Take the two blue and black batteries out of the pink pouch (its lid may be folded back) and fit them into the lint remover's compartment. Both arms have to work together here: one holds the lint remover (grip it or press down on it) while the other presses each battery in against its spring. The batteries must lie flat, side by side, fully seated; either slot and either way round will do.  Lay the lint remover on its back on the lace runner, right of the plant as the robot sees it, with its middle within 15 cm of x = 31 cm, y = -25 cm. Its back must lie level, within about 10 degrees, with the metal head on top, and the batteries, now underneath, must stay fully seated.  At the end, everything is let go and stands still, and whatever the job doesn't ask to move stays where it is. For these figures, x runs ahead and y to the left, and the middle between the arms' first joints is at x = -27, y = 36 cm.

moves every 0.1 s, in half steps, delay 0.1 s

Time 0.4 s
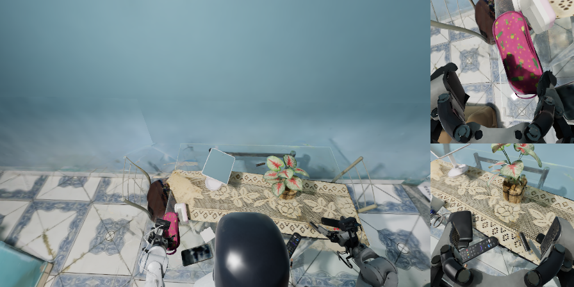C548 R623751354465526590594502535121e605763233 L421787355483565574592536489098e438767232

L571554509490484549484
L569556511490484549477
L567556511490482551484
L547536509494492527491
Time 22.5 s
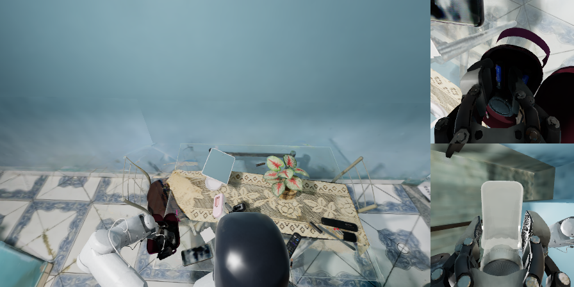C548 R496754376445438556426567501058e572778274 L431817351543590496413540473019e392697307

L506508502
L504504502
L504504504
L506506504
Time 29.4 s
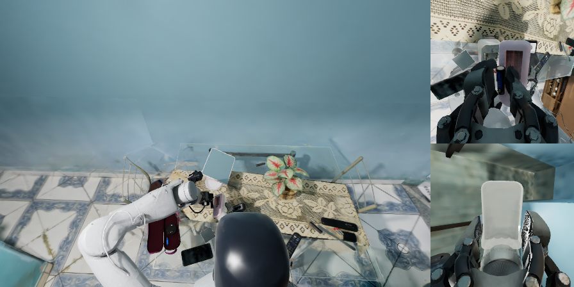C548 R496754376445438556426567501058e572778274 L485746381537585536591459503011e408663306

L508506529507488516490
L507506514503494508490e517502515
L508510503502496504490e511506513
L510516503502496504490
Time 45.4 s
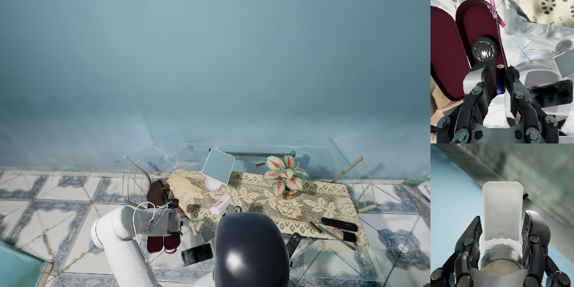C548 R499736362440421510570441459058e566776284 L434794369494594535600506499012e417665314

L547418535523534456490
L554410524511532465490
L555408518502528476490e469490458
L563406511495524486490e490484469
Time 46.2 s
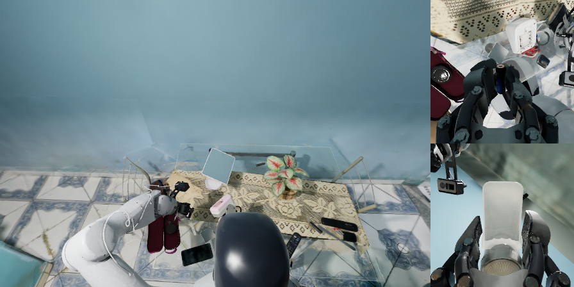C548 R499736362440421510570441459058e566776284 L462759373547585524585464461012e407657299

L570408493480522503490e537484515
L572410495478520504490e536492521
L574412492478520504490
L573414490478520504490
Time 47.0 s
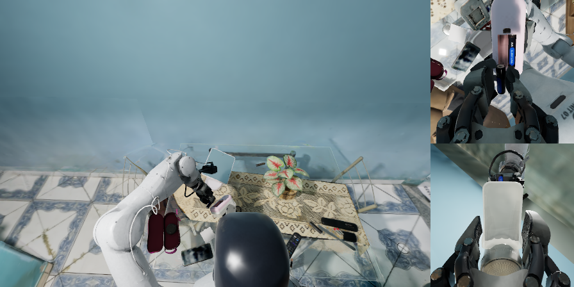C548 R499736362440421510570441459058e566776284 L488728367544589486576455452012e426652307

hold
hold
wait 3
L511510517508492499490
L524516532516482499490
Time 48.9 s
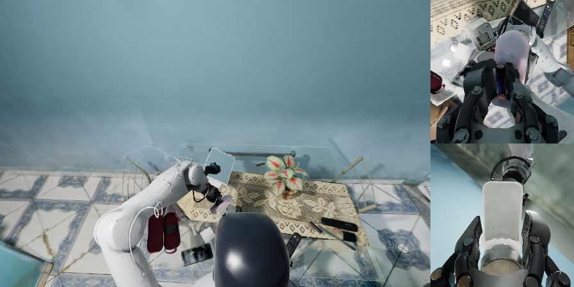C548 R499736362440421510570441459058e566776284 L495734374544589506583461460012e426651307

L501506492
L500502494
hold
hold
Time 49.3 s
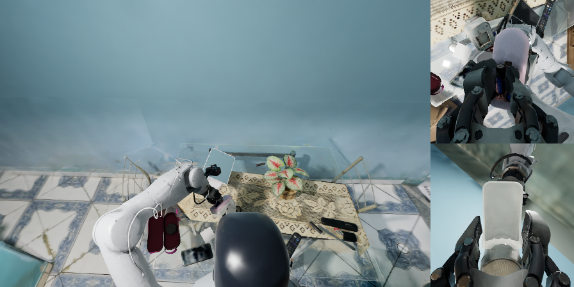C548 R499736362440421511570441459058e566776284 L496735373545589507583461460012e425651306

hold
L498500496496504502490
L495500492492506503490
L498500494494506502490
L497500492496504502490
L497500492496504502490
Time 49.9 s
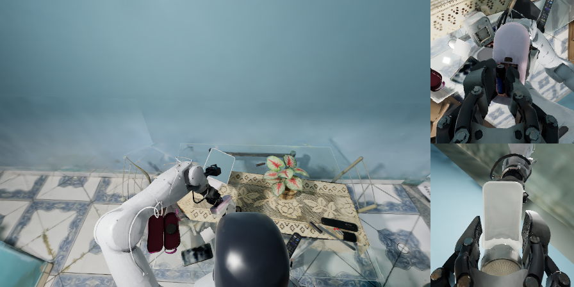C548 R499736362440421510570441459058e566776284 L495735372544590502582461458012e426651307

L495500490496504502490
L499504490492506505490
L503508490490510505490
R502502504 L507512491490510505490
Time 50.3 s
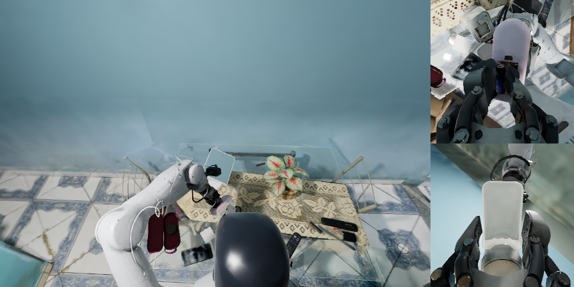C548 R498736361439421510570441459058e566776284 L494735370542591498582462457012e427652308

R502502504 L507512491488510505490
R502500504 L506508494492506503490
L506506496
L504504498498502500507
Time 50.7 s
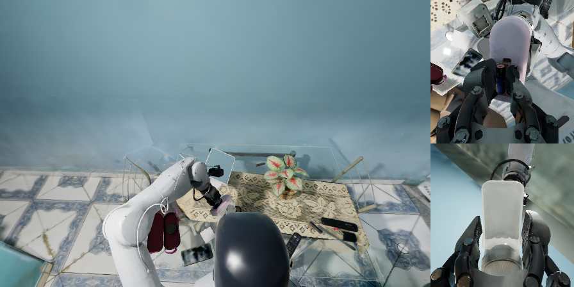C548 R498736362439421510570441459058e566776284 L495736370539592491581461455012e430653311

L504504498
L504502498498500502514
L504502500498500502506
R498500496 L496494504494506498500
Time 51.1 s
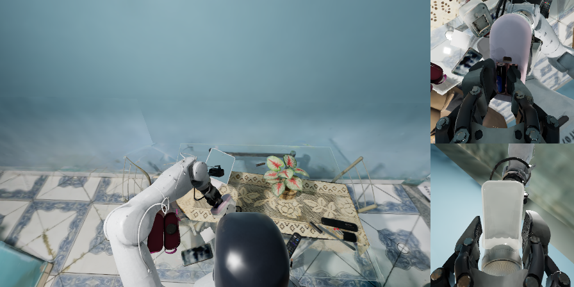C548 R499736362440421511570441459058e566776284 L495736370538592491581462455018e431654312

R496502494 L492486505486514497500
R496502494 L487482511486512497500
R496502496 L489482513488512497500
R496500496 L495488510494506498500
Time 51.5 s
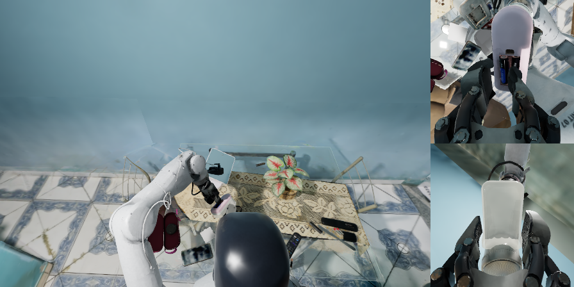C548 R499736362440421511570441459058e566776284 L493734370538590480577457453019e432657315

L503496508
L504498502
hold
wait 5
L494508496506494498500
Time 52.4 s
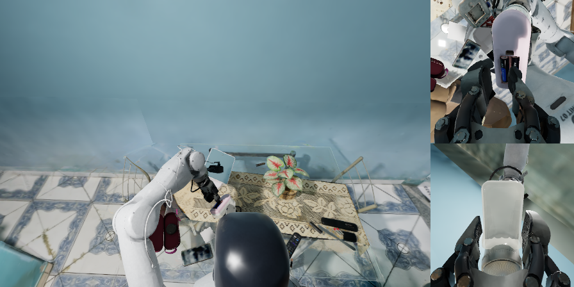C548 R499736362440421510570441459058e566776284 L492733371538590477576456452019e432659316

L485514493512488493500
L481508491508492495500
L489508491506496498500
L495512490506496500500
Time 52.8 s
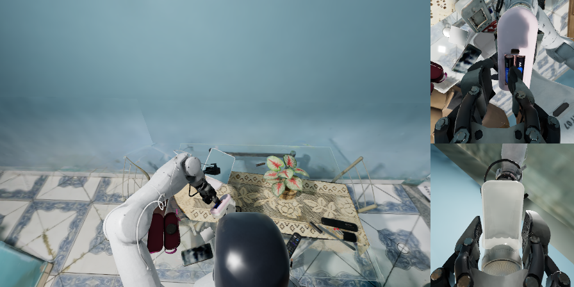C548 R499736362440421510570441459058e566776284 L491735370542589484577455454019e428657313

L493508490
L497506492
L500508494
L499508492
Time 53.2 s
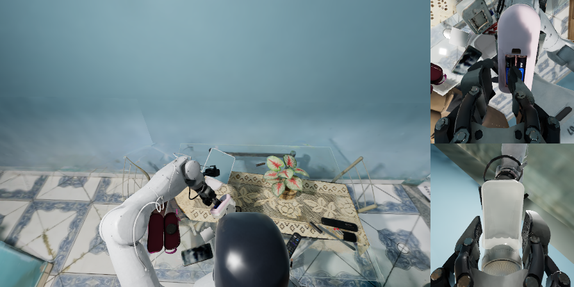C548 R499736362440421511570441459058e566776284 L491736369543589487577456454019e426656311

L499508492
L501510492
L501510492
L499508492
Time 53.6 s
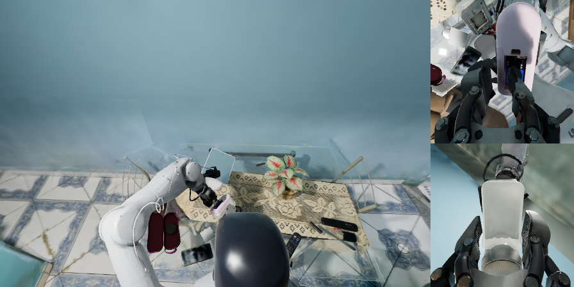C548 R499736362440421511570441459058e566776284 L491737368543589487577456454018e426655311

L499506492
L499506492
L499506492
L499506492
L499506492
L499506492
L499506492
L477484514
L456460533
L446446556502498498509
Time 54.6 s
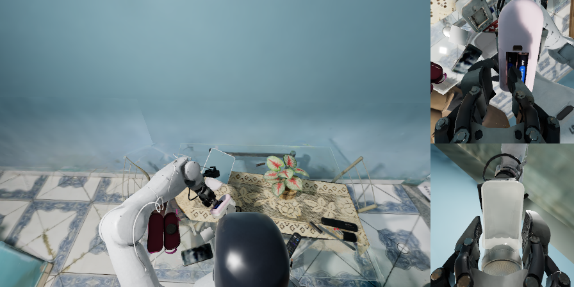C548 R499736362440421511570441459058e566776283 L489736369542590486577456453018e426656312

L446446558502498498509
R551504508479510514490 L444450556500498500519
R600508517456518527490 L446450556502498500514
R619520515448522532490 L470472534502498500508
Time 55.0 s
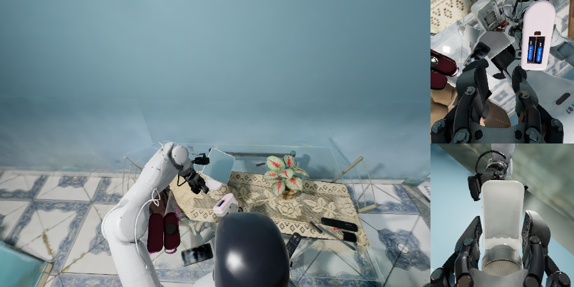C548 R505735364446418522572442462058e567777278 L477725380542589486577456454034e426659314

R617518509448522532490e503510381 L491492513
R619516509448522530490e499502386
R621514509450524530490
R619512509450524532490
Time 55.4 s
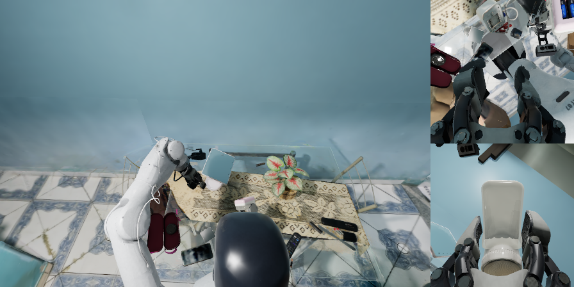C548 R530738369472425560580447472058e568779256 L475722383542590487577456454038e427660315

R617512507450522532490
R617512507450522530490
R619510507450524530490
R619506507452524532490
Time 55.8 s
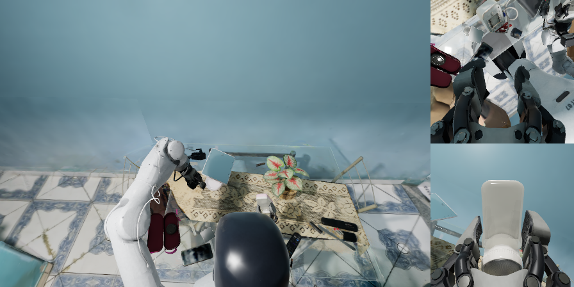C548 R552741372496447584586456476058e567776241 L475722383542590487577456454038e427660315

R619506507452522532490
R619506509454522530490e485502509 Le512492497
R619504509454524528490 Le512492497
R615506515454524528490 L496500502
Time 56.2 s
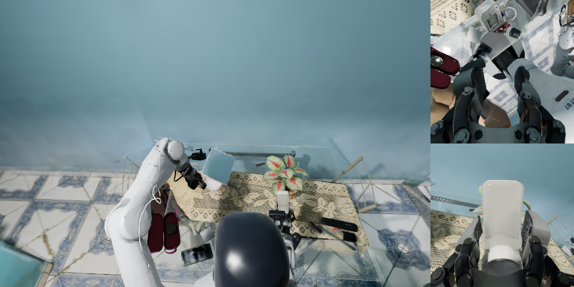C548 R580747376521490597592469477058e562775239 L475722383543589486577456454038e427660315

R616508517458524529490
R614516524460524529490
R612524528460522527490e523508645
R605536534460520527490e535496642
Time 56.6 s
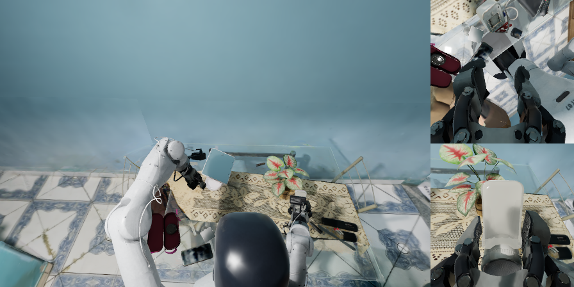C548 R603754379534531589594480471058e560778260 L475723383542590486577456454038e428659315

R603544536462520523490
R593556539466520523490
R587566542466518523490
R575576542467516520490
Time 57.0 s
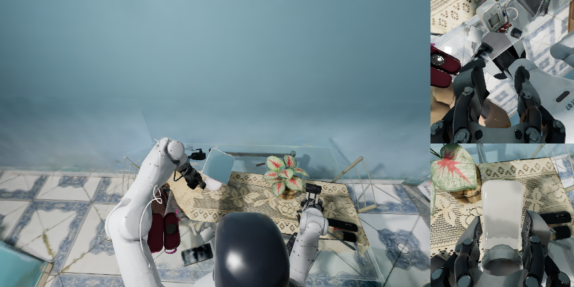C548 R622767386537561570592487463058e568775285 L475722383542590486577456454038e428659315

R572580545471514518490 Le512492497
R565588543471512518490e530454576 Le512492497
R565588541471514518490e534446576 L496502500
R559588544471514518490
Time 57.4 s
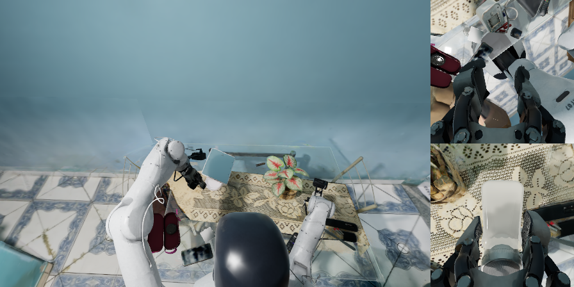C548 R636785394533580551589491456058e576766302 L475722383542590487577457454038e429658315

R563588541471512516490
R548582530479508512490
R534576520487506509490
R517574507492504505490
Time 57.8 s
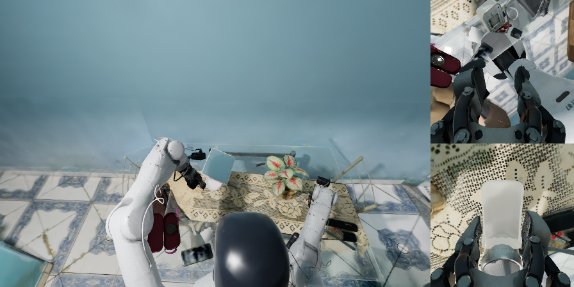C548 R646803402527590535587492451058e585755313 L475723383542590487577456454038e429658315

R508570499
R502550496
R504528494
R508516497
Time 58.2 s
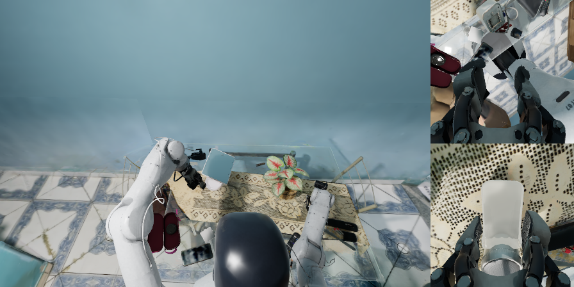C548 R646814403526591532586493450058e588752315 L475723383542590487577456454038e430658315

R506518498
R504512498
R502510494 Le510496499
R499510492 Le510496499
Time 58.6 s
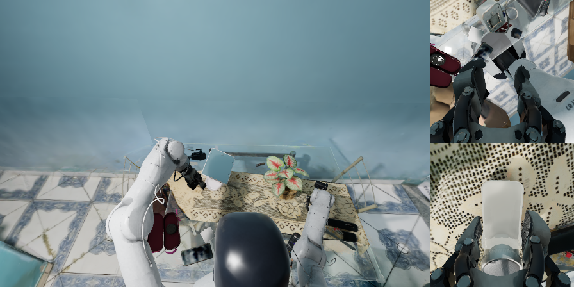C548 R647815403527590533586492450058e589752315 L475722383543589486577456454038e430658315

R500512494
R499510492
R499510492
R499510492
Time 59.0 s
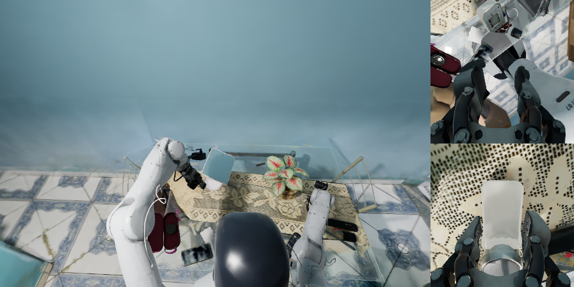C548 R647815403527590533586493450058e589752315 L475723383542590487577457454038e431657315

R499510492
R500510494
R500510494
R500510494
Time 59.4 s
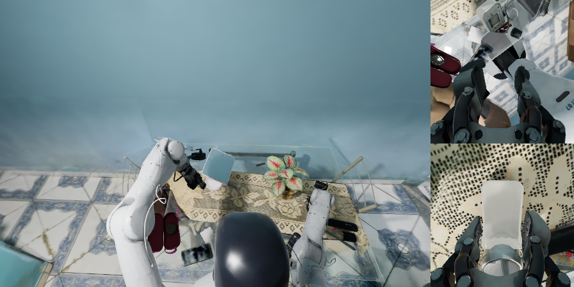C548 R647815403527590533586493450058e589752315 L475723383542590487577456454038e431657315

R500510494498500500523
R500510494498500500523
R500508494498500500519
hold
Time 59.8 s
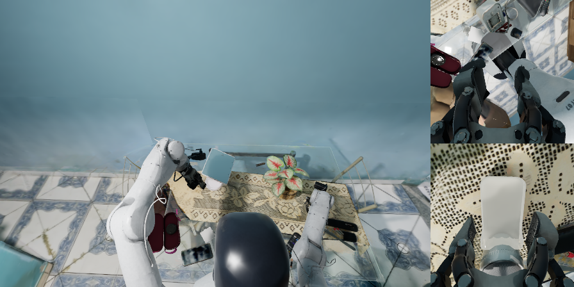C548 R647817402526591532586492450078e589752315 L475723383542590487577456454038e431657315

R502496502
R502498502
hold
R493466488
R484434477
R483410481
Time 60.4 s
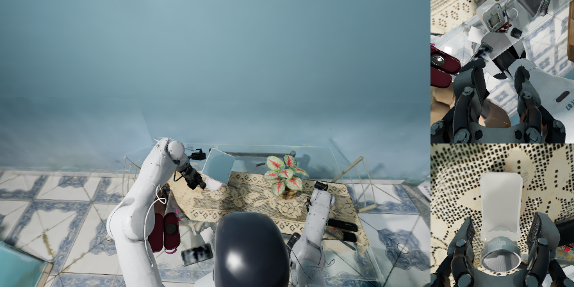C548 R646812400526591531586492450080e588753314 L475723383542590487577456454038e431657315

R485402483
R489388491
R489384493
R494426500
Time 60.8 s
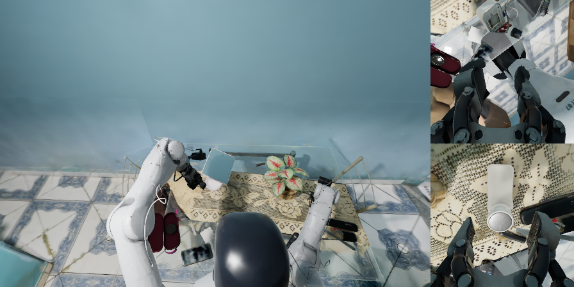C548 R643795396526591531586492450080e584755313 L475723383542590487577456454038e431657315

R489476509504500506500
R496502500
hold
hold
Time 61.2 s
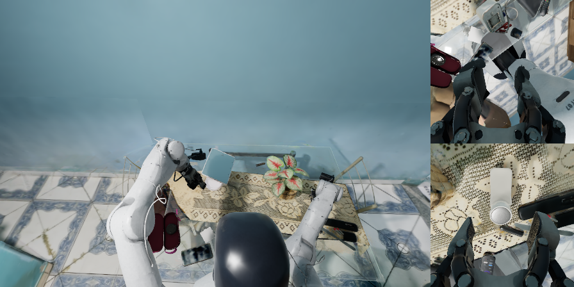C548 R643786397526591532586493450080e579752317 L475723383542590487577456454038e431657315

hold
hold
hold
hold
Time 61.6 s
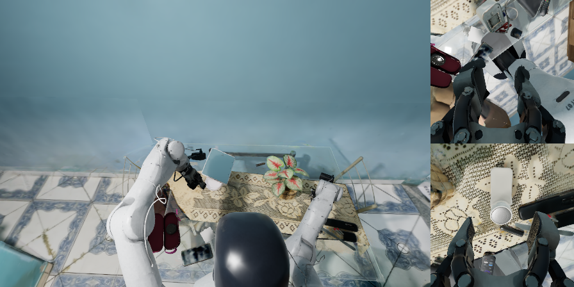C548 R643786397526591532586493450080e579752317 L475723383542590487577456454038e431657315

hold
hold
hold
hold
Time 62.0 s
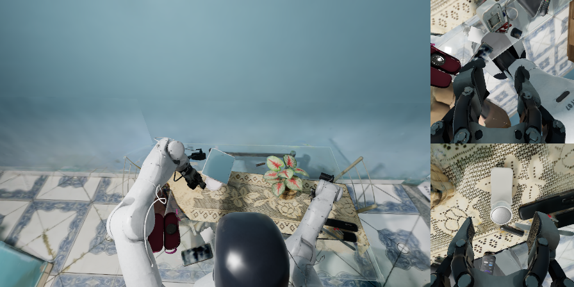C548 R643786397526591532586493450080e579752317 L475723383542590487577456454038e431657315

hold
hold
hold
hold
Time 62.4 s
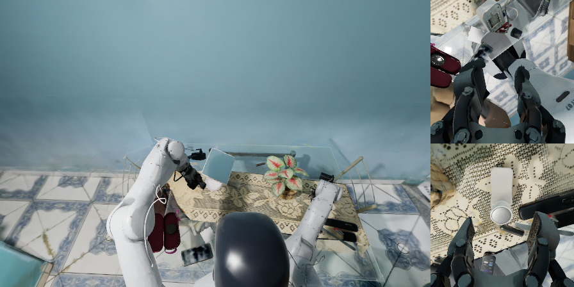C548 R643786397526591532586493450080e579752317 L475723383542590487577456454038e431657315

done
